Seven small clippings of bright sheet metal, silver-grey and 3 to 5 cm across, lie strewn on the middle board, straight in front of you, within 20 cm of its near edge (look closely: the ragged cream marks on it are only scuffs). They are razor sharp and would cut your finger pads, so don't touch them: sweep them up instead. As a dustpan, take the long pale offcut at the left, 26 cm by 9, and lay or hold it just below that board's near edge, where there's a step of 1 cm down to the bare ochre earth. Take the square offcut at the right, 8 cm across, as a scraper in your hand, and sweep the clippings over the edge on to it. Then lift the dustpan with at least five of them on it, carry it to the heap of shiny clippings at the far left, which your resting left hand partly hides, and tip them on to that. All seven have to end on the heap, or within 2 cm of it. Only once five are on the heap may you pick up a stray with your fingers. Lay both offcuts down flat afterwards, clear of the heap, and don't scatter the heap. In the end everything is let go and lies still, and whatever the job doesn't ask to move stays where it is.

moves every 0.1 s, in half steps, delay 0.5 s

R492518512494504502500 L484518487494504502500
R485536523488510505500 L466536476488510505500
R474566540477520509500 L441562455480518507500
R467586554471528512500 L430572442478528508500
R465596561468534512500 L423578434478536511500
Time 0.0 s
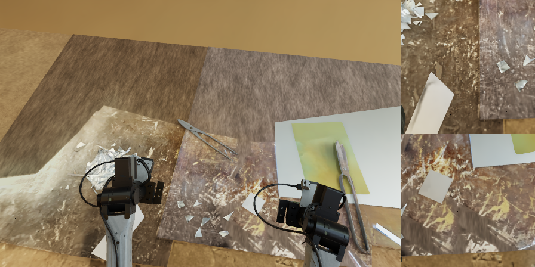C556 R572704314507587548599501483098 L451705334507588546599501484098

R467596560468538512500 L425578433478542511500
R467594560469540510500 L425578433478546511500
R465592561469542510500 L423580434478546511500
R463590565472540510500 L421586438476548512500
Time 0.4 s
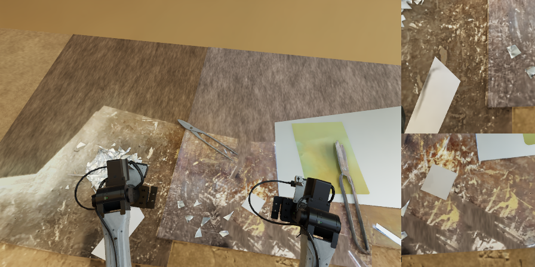C556 R567713319505592538598503480098 L441716328505594534599500484098

R465584569475540511500 L415592441475546514500
R463586565479536510500 L414598439472544513500
R461588562479534510500 L416602438472542513500
R468586546487526509500 L440602451478534511500
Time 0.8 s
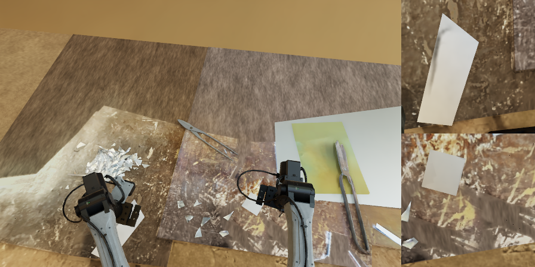C556 R561731328503599515593503465098 L427730316506598518595499470098

R474582535495518507500 L460602463482528507500
R484564519501512504500 L482582476488520505500
R486556502498506504500 L491564484491512502500
R487538498497504503500 L497534490496508501500
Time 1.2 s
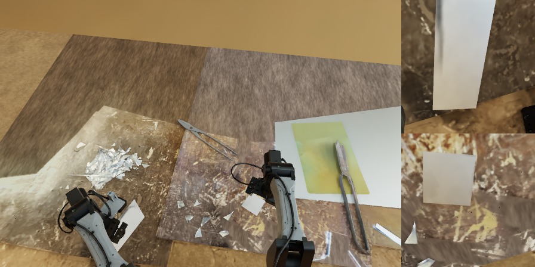C556 R556749337501600496586497449098 L413746307503600504589499455098

R487520498 L498516494
R490510501 L496506498
R488508502 L496504498
R488508502 L496504498
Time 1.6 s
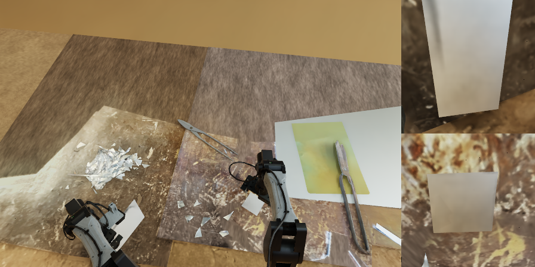C556 R555759342499600496583499444098 L409760303500600498585499447098

R491508502 L496504498
R493508501 L496502498
R494508500
R497504500
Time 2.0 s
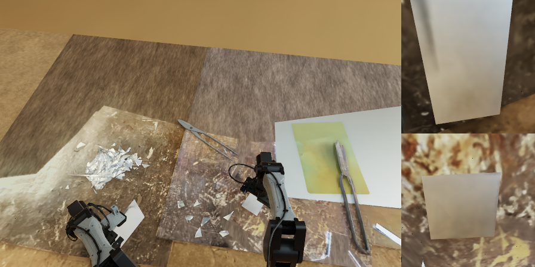C556 R554762341498600495582498443098 L409763302500600497584498445098

hold
hold
hold
R499520496 L499522493
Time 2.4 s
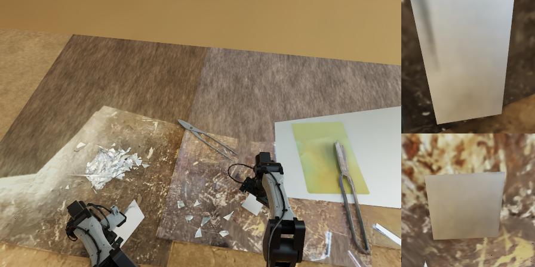C556 R554763341498600494582499442098 L408763302500600497583498444098

R496540493499500498500 L500544487499498498500
R496554485 L504560483
R495554488 L505564485496500495500
R499546490 L505550490
R502538493 L505538493
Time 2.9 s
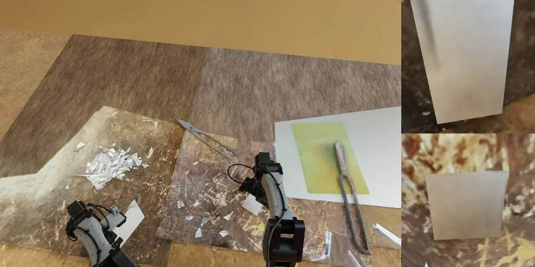C556 R553764342498600495582499442098 L408764302499600498583499444098

R502532496 L503526497
R502530499 L503524497
R502526496 L506522495
R502526490495500497500 L511522491495500494500
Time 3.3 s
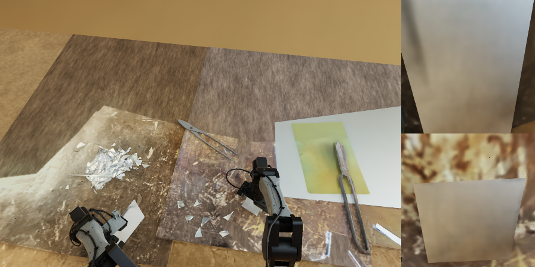C556 R552773340498600494582499442098 L408775300501600496584497445098

R502526490495500497460 L511522491495500494470
R502526490495500497460 L511522491495500494470
R502526487493498498477 L511522491495500494485
R501526486492498499483 L511522491495500494485
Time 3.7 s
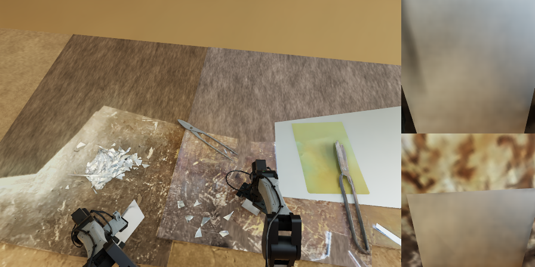C556 R552775341497600496582500442098 L407776301499600498583500445098

R501526486492498499483 L511522491495500494485
R501526486492498499483 L511522491495500494490
R501524486492498499490 L511522491495500494490
R501526486492498499490 L511522491495500494490
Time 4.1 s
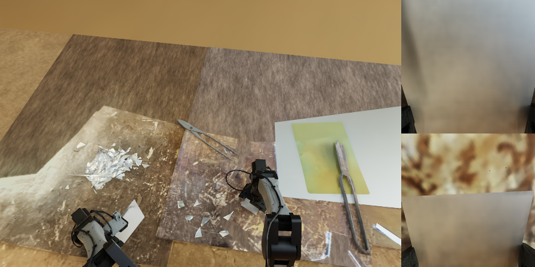C556 R552775341498600497582500442073 L407776301499600498583500445084

R501526486492498499490 L511522491495500494490
R501526486492498499490 L511522491495500494490
R501526486492498499490 L511522491495500494490
R501526486492498499490 L511522491495500494490
R501526486492498499490 L511522491495500494490
R501524486492498499490 L511522491495500494490
R501526486492498499490 L511522491495500494490
R501526486492498499490 L511522491495500494490
R501526486492498499490 L511522491495500494490
R501524486492498499490 L511522491495500494490
R501526486492498499490 L511522491495500494490
R501496486492498499490 L511494491495500494490
R501468486492498499490 L511466491495500494490
R483446496504486499490 L540442498497516497490
R467428520524472498490 L559424513504532502490
R452426533538460499490 L573426533512548508490
R448426531546454498490 L582444538513552510490
R450442519543452498490 L594462528511554507490
R451458513537452497490 L606476510507552502490
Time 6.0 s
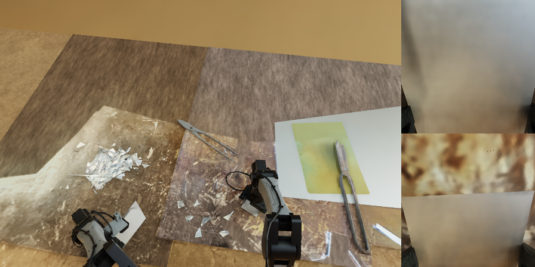C556 R552774338497600491582497443073 L411775297505600492583491444084

R452462512537452497490 L614486492504552502490
R451460513539450496490 L619490486504550502490
R448456513539450496490 L624496470503546503490
R448456513539450496490 L628500462503542503490
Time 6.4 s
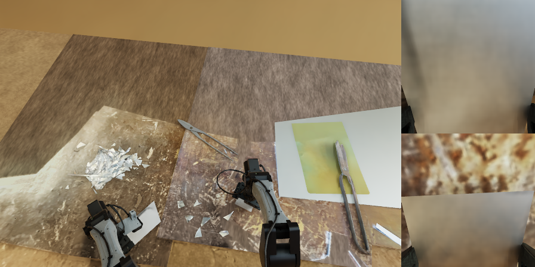C556 R543768343497600508591506458073 L423766301500600495566496425084

R446456514540450498490 L630506452503538503490
R447458511540450498490 L629508448503534503490
R444458511540448498490 L616508448501524502490
R444456511540448498490 L603506452501518502490
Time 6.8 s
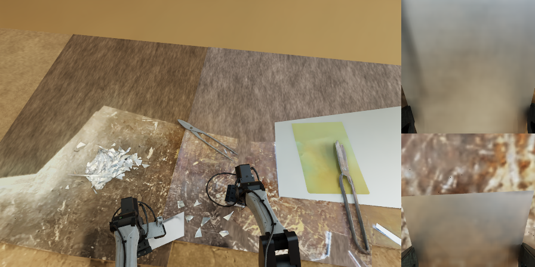C556 R533766346493596528598511486073 L445765300497600497531498405084

R442456512540448498490 L578506462501508502490
R441458511540448498490 L563502475503502500490
R446462507537452497490 L539496490503496497490
R450466506534456497490 L524490501505492496490
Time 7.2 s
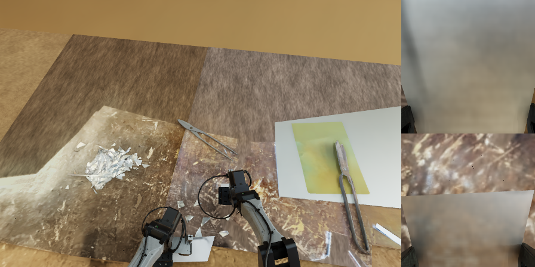C556 R524764349484588544599511512073 L468767291494600498497498400084

R466480503527466498490 L518486506506492495490
R477494501520476496490 L516486507505496493490
R487498498512486498490 L516486507505498493490
R493494498506490498490 L515486508505498493490
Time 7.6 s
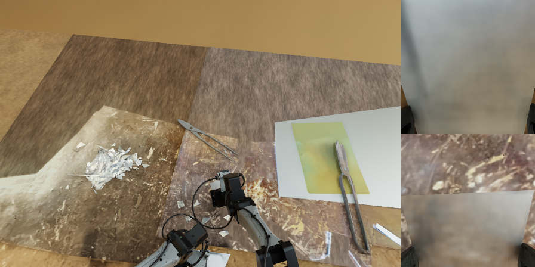C556 R515763352472579555593507537073 L477769285490599497488496401084

R494490500504494499490 L515486508505498493490
R497490500504494499490 L514488507503498495490
R497490500504496499490 L510492505
R498490501504496499490 L505496503
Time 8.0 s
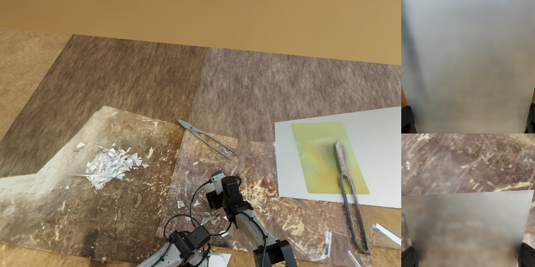C556 R511763352466573559587502549073 L478769285490599497490496401084

R498490501 L503498500
R498490501
R498490501
R498490501
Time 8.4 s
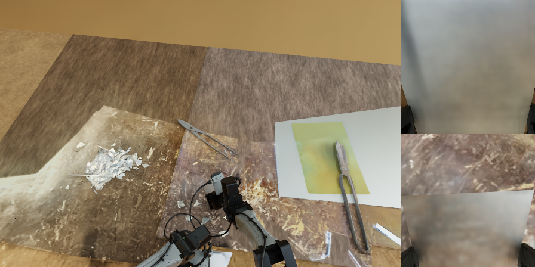C556 R511763352465573559587502550073 L479768286491600499491498400084

R498492501
R498492501
R500492500
R500492500
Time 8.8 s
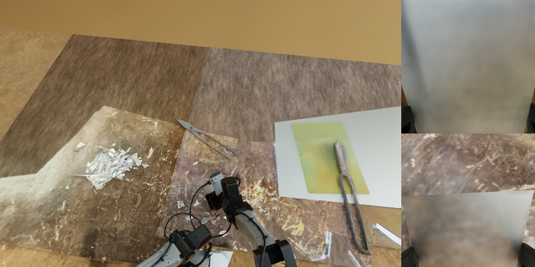C556 R510763352465573559586501551073 L479768286492600499491498400084

R500492500
R500494500
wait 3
L499518493
L498536488
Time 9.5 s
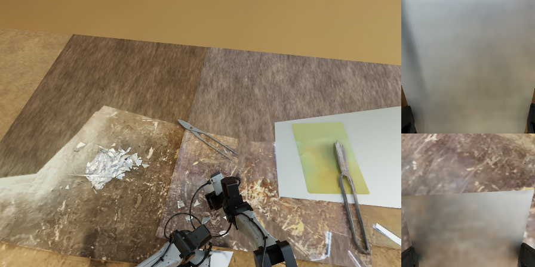C556 R510762352464572559586500551073 L479768286492600499492498400084

L490548479
L476556468493498511490
L475548477493498511490
L474540485493498511490
L475530495493498511490
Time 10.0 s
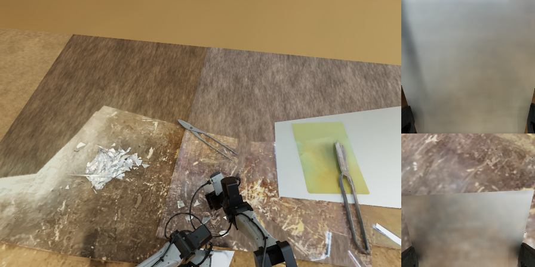C556 R510762352464572559586500551073 L482768288496600502491502400084

L476526502493498511490
L478522508493498511490
L479520512493502511490
L485514516495502507490
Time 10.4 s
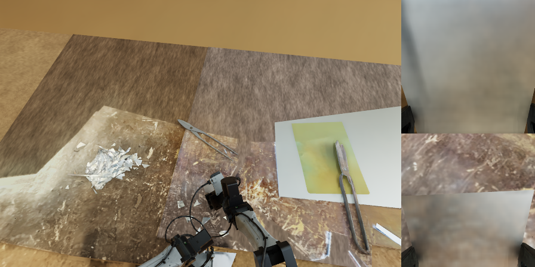C556 R510762352464572559586500551073 L483773286497600502490502400084

L488510520
L492506515
L493506511
L494504508
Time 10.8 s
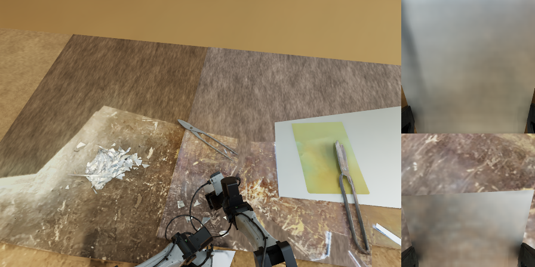C556 R510762352464572559586500551073 L482775287495600501492501400084

L494504505
L494504505
L494504505
L494504505
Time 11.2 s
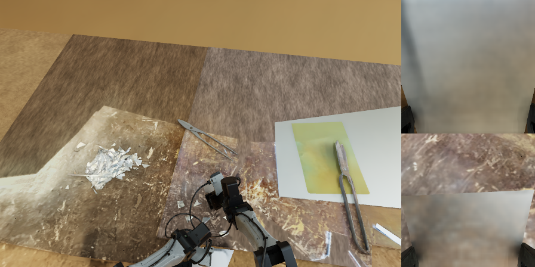C556 R510762352464572559586500551073 L481776289494600499490499400084

L494502502
L494502502
L496502501
L496502501
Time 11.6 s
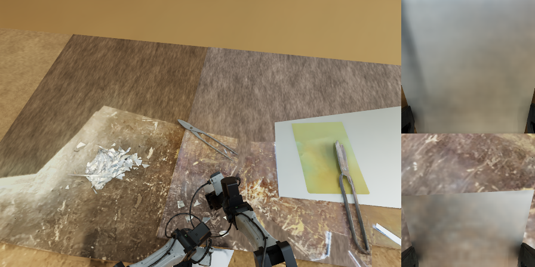C556 R510762352464572559586500551073 L481776290494600499490498401084

L496502501
L496502501
L496502501
L496502501
L496502501
L496502501
L496502501
L496502501500498500514
L496502501500498500512
L497502500500500500508
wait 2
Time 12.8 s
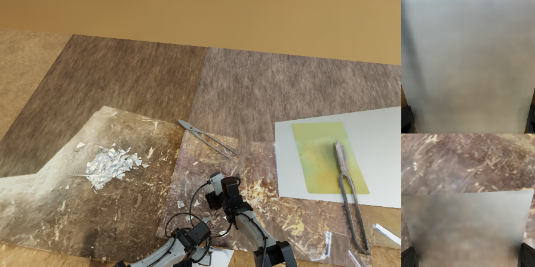C556 R510762352464572559586500551073 L481776290494600498490498401084

hold
L500494500
L503486503
L506462508
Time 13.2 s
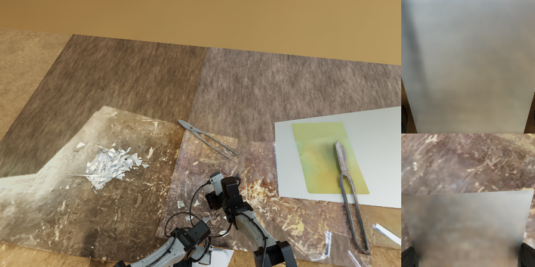C556 R510762352464572559586500551073 L481776290494600498492498400094

L512438511
L507416523504494480500
L494406534506488464500
L487396537507486449500
L493396532506490445500
L496396527503496442500
L501396526505498441500
R473500505 L505392527508498438500
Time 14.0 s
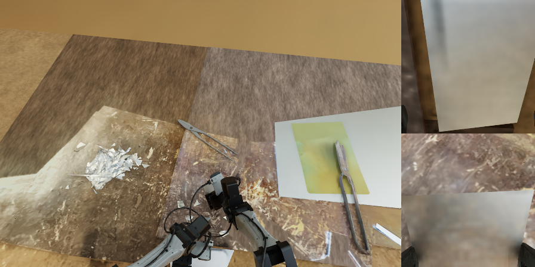C556 R510762352464572559586500551073 L478766295497600501500501400094

R445500510 L509388529511500436500
R402500520 L510386533515498435500
R377500534 L511388538515498435500
R365508539497508500490 L514394535516500439500
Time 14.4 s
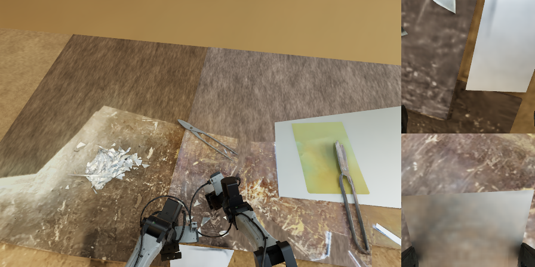C556 R510762352464572559586500551073 L472752301516599505516503401094

R365512539497510500490 L514398535519500442500
R379512540498512501490 L516414528520500452500
R392510539500514500490 L518428524519502460500
R422512535499514498490 L523448515515504471500
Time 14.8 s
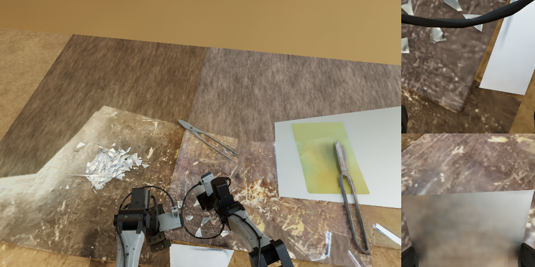C556 R495760352461571558583500556073 L467734308543590513531499405094

R441512532500512500490 L522464510513506478500
R470512526500512500490 L521472503509506482500
R488514520500510500490 L518476503508506485500
R499516517499508498490 L517478501507506486500
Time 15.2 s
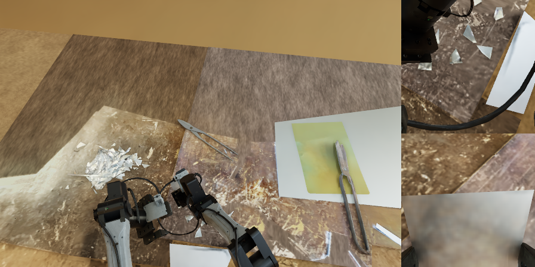C556 R472761355461572557582500557073 L465723313559579520536497407094

R499516517499506498490 L517478501507504486500
R497516515 L514482501507504489500
R497516515 L510488502505502493500
R499516511 L506494500
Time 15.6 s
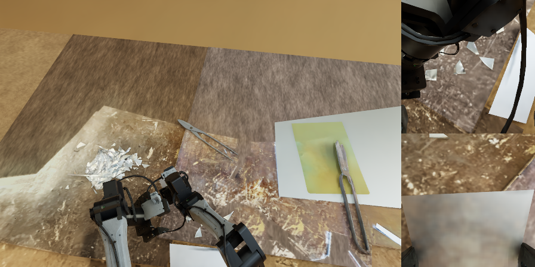C556 R465760357462571559584500554073 L465721314562575521535497406094

R501510507 L502498499
R500502506 L502500499
R500498503
hold
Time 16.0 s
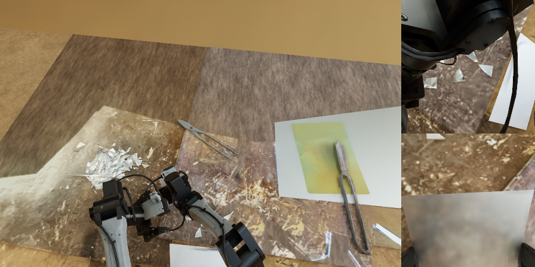C556 R464761358463572559585500553073 L467719314566572522533499406094

hold
hold
R503520497
R505538496
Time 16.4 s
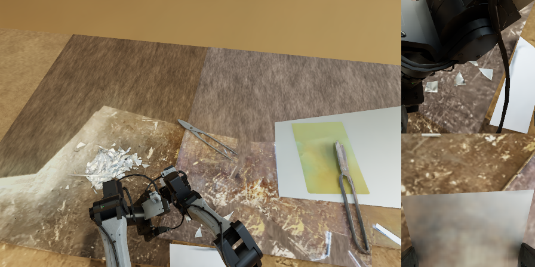C556 R464762359464572559585500552073 L467718314567571522533499406094

R509548489
R516560479493500495490
R519558473493500495490
R518552474
R523540465
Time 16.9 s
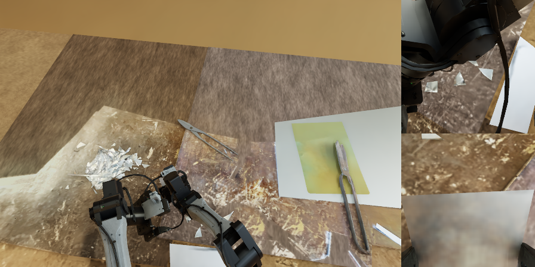C556 R464762360463571560585500552073 L467718314567571522533499406094

R528530455
R531520447
R536520438493500495490
R537520435493500495490
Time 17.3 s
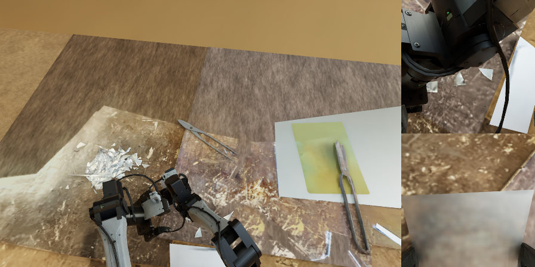C556 R465768358463571560585500552073 L467718314567571522533499406094

R537520435493498495490
R534518435493498495490
R534518435493498495490
R534518435495498497490
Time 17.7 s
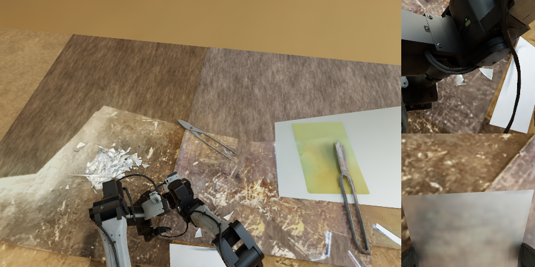C556 R468770355463570562586500551073 L467718314566571523533499406094

R535518436495498497490
R537518435493498495490
R535518436493498495490
R535518436495498497490
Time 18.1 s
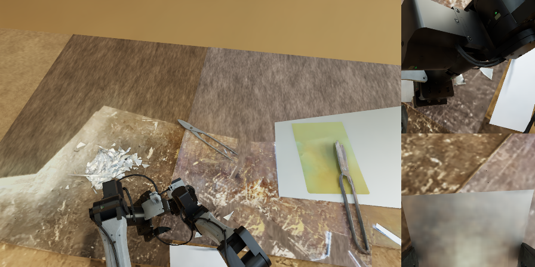C556 R472770348463570561586500551073 L467718314566571523533499406094

R535518436495498497490
R537518435495498497490
R537518435495498497490
R537518435495498497490
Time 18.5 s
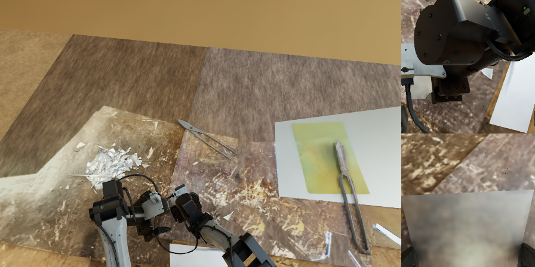C556 R476770341463570561586500551073 L467718314566571523533499406094

R535516436495498497490
R535518436495498497490
R536518438495498497490
R536516438495498497490
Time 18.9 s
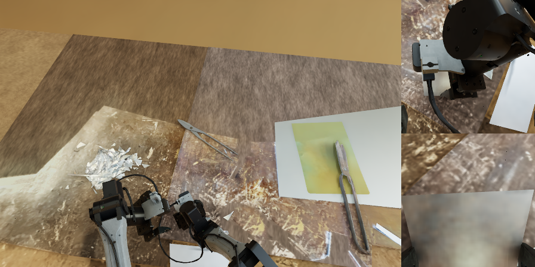C556 R480770334463570561586500551073 L467718314566571523533499406094

R536516438496498495490
R536516438496500495490
R538516439495500497490
R539516444495510497490
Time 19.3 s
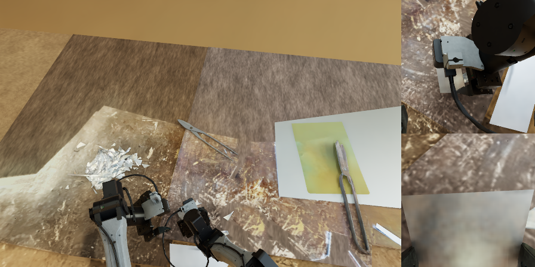C556 R484770328463570561586500552073 L467718314566571523533499406094

R538516449495520497490
R538516452497532497490
R541516452497540497490
R548510436497532497490
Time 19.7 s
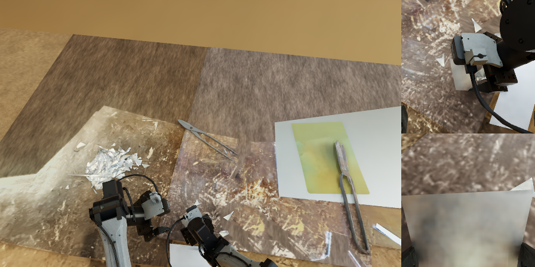C556 R488770320463570561586500552073 L467718314566571523533499406094

R553506423499520498490
R554500415500512500490
R551496415500508500490
R538478439503508503490
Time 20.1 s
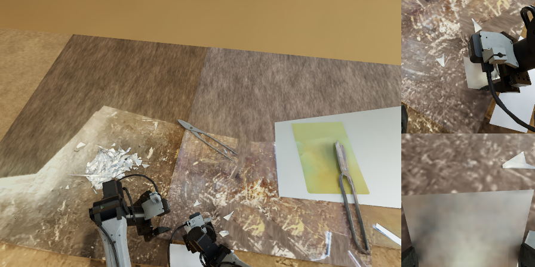C556 R490770314471571564591500542073 L467718314566571523533499406094

R526460465505508506490
R517452489505508506490
R506446500505506506490
R495452507506504508490
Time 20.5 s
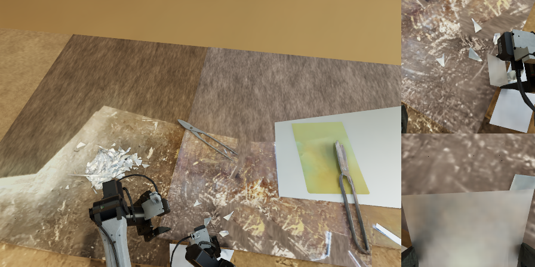C556 R497770300477573564593497537073 L467718314566571523533499406094

R494468505506502508490
R500484503504500505490
R501488502
R500488500
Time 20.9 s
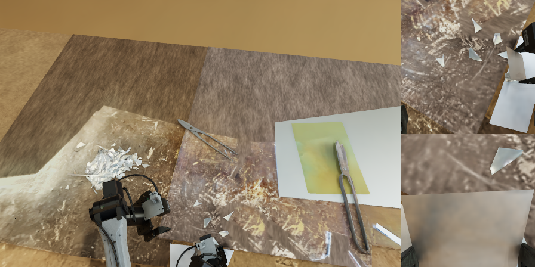C556 R501766295479574564594497534073 L467718314566571523533499406094

R501488502
R501490502
R501496502
hold
